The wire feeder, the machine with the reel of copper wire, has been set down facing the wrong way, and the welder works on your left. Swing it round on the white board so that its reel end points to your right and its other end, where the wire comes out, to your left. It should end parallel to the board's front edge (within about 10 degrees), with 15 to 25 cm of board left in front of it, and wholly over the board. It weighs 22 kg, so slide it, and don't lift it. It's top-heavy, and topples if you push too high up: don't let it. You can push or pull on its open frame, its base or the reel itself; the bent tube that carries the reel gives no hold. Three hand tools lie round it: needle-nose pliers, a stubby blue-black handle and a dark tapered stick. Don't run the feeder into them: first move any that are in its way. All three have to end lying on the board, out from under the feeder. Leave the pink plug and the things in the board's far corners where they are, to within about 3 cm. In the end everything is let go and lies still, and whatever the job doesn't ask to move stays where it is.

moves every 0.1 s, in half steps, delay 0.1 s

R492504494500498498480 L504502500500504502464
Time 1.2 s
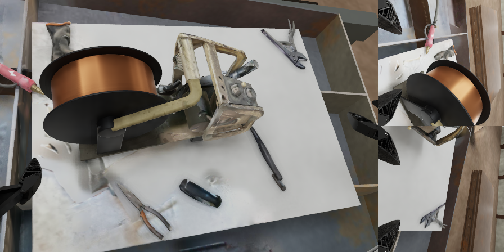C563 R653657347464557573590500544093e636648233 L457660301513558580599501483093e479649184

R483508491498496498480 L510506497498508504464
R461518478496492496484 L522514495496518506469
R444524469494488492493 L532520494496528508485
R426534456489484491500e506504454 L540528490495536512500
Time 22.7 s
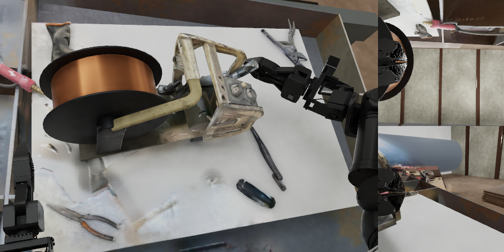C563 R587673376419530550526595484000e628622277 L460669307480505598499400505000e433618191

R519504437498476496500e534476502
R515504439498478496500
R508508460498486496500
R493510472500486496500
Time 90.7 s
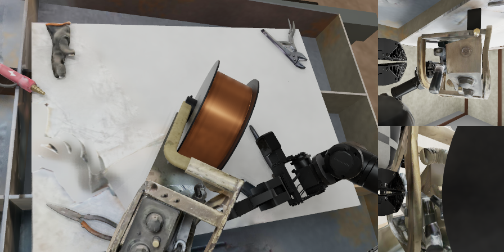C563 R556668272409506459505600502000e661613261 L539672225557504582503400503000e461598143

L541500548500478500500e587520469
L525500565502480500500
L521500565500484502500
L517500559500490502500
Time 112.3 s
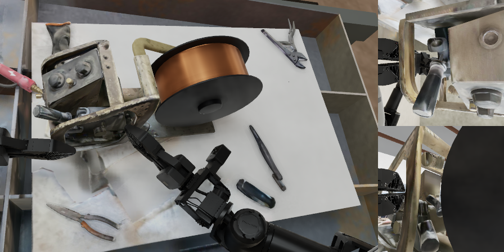C563 R510669321422483560487599511000e629648241 L485673305600505505505400498000e445616251

R504504504 L500506494e498490504
R502504502498500500500 L495510490496502504500
R504504502 L498504496
hold
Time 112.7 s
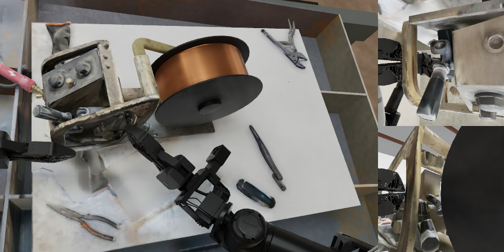C563 R510670320422483560487599510000e629648241 L485674304600505505505400499000e444615251

hold
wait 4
R506500498 L500500494
R508500496 L499500488500496500500
R517500485 L499498474500490500500
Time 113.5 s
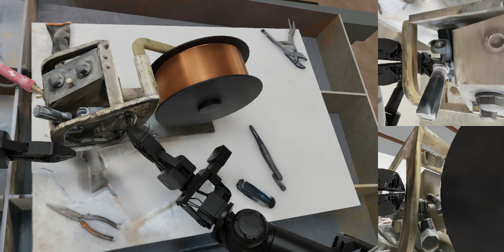C563 R511670320422484560487599510000e631648240 L485674304600505506505400499000e441614247

R525500477 L496494460498488500500
R534500464 L491488442498482498540
R538496458 L490484430500478498540
R550496459496498494540 L484486417500474500540
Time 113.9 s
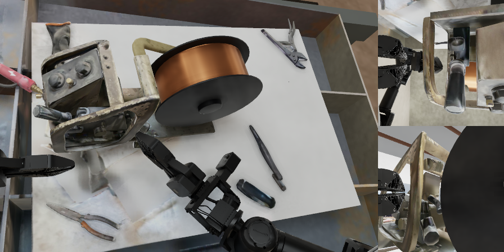C563 R518670315422484561487599510000e638646236 L485672294598504520504400500027e431609231

R560494461489498487540 L484486415498472502540
R566488462487500485540 L486490421496478502540
R564488461487500485540e574458460 L488492431496482500540
R554490465489498489540e560462465 L494496454498488500529
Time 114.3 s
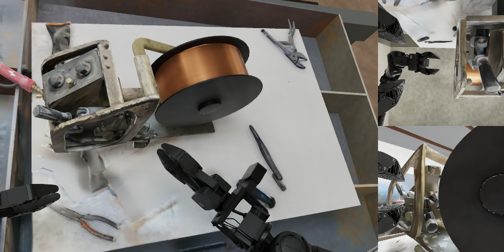C563 R532669308422499562499600501049e652639231 L482668281593504537504400500077e422598213

R547490472491498490540 L496502466496494502516
R529494480494498492529 L499500486498496500506
R515494485498498496517 L500502494
R505496490498500500507
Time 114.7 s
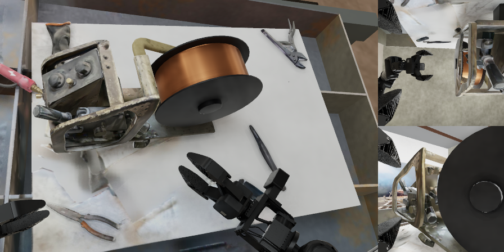C563 R540668305421506562505600497091e661633227 L481668277592505540504400502093e421593210

R500498494
R496498494
R496496496
R496496496
R496498496
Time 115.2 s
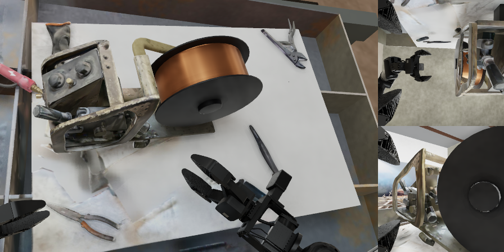C563 R540668305422506562505600496093e661633227 L481668277592505540504400502093e421593210

R496500496
R496500496
R496500496
R496498496
